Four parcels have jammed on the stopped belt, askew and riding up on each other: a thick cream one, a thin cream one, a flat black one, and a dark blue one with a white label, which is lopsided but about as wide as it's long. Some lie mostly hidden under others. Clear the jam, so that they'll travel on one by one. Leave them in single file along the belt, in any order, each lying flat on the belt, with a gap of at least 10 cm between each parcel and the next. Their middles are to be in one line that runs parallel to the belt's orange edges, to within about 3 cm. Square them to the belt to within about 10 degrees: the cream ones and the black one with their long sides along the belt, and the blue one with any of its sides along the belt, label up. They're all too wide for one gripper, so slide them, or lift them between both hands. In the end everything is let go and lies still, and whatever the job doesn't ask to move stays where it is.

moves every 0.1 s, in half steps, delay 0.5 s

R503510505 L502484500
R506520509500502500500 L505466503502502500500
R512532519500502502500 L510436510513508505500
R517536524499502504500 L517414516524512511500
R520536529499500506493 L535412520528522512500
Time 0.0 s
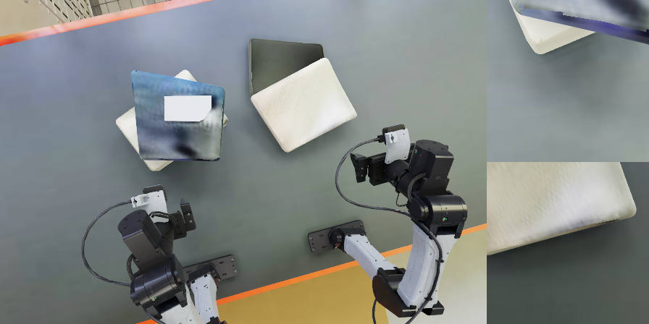C585 R598697262486586549597501525098 L468701229491589544597498522098

R518538532498494508493 L546418524528528512500
R515540536498490510488 L562442528521536507500
R512538537498488510491 L573462532514542503500
R510536539500488510487 L580488536504544501495
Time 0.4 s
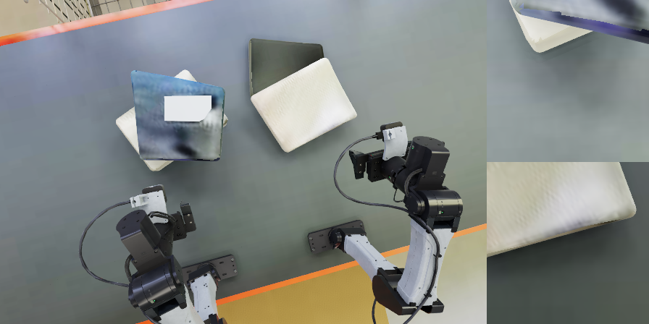C585 R599701264487587549597501523098 L469696229492589545598498521098

R512534539500488510491 L580508538496544499495
R512534539499486512487 L574522534497540497500
R512532541501486513490 L571528534497538497500
R509532543503484513487 L569538531502536498500
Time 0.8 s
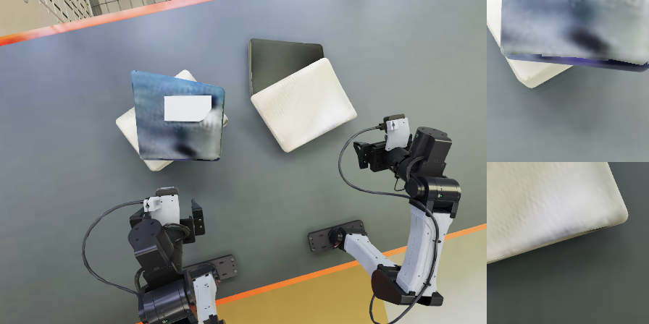C585 R604708270486587548597504522086 L476686233494583556600502508098

R510530541503484513491 L567550531504536499500
R510530541503484513487 L564556526506534499495
R511530543503484513491 L564546518511534498495
R510524547506484511487 L563540513513532499500
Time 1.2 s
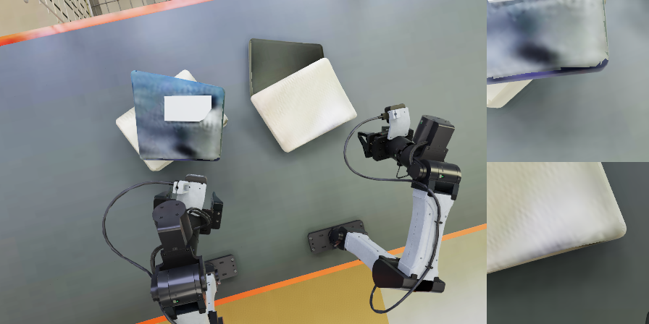C585 R607714277481587546597509524068 L488689239506584553599501486094

R510520549510484512491 L561542513513532499500
R511512554512484513487 L558546515513530499500
R511506554514484511491 L556550514513528499500
R513506556516482512487 L556550514511528498495
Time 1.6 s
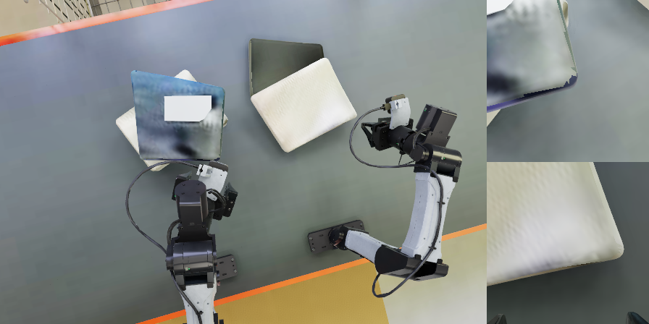C585 R610721284473586544595515529049 L499701247516584552595502467090

R511506555516482512491 L554548514511528498495
R511508555516482514487 L554548516513528497495
R510508557516482514491 L553554518511526498500
R510508557516482514489 L553560518509526498500
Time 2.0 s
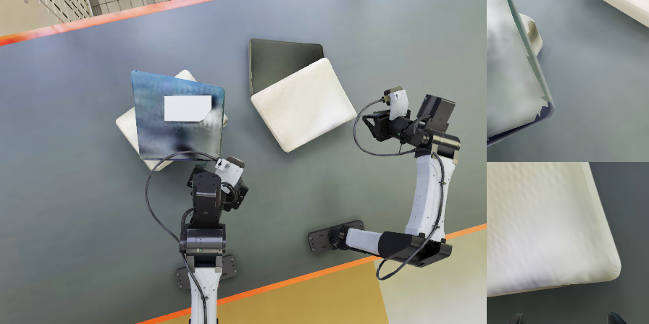C585 R613728291467584542592520533032 L507711251523581554589504455090

R510508557518482512493 L553564522507526497500
R508510557518482512490 L551572521504524499500
R507510555518482512494 L549572521504524499500
R506512557517482514500 L549570521506524499500
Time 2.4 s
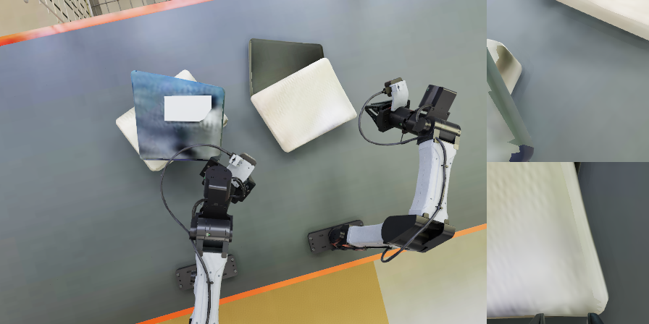C585 R615733298460581542589524539015 L515721255530578555583507445083

R504514556517482514500 L547570520506524499500
R505514554519482514500 L547572520506522499500
R503514554519482514500 L547572520506522499500
R499516553519482514500 L545574520504522499500
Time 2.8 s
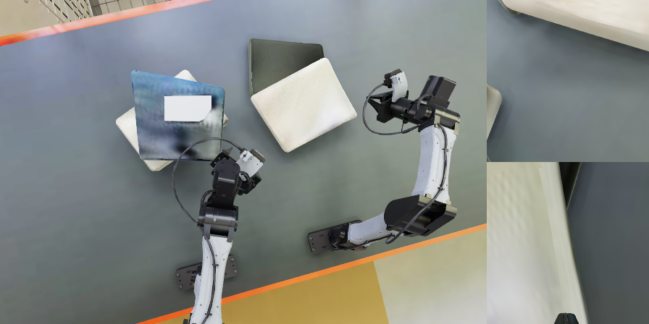C585 R617738305454578542585527545000 L521730260535575556578510438083

R497518553519480514500 L542574521504522499500
R491520549519480514500 L542574523507520497500
R488522547519480514500 L542574523507520497500
R481522541519480514500 L540576523506520499500
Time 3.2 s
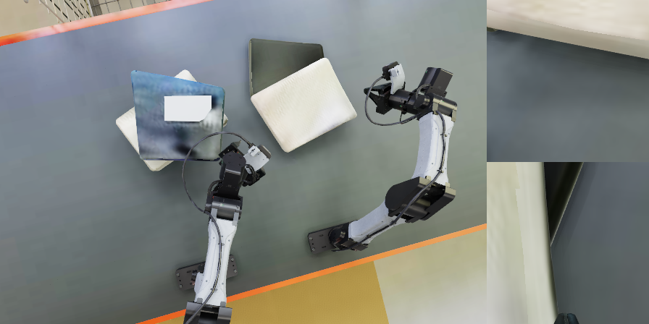C585 R618744312447574541580530551000 L527742265540572557572513432083

R476522538521480515500 L538574522504520499500
R480510528518484512500 L528550510502516498500
R470506514516484512500 L529532518502514498500
R461502508514484509500 L532514531507512497500
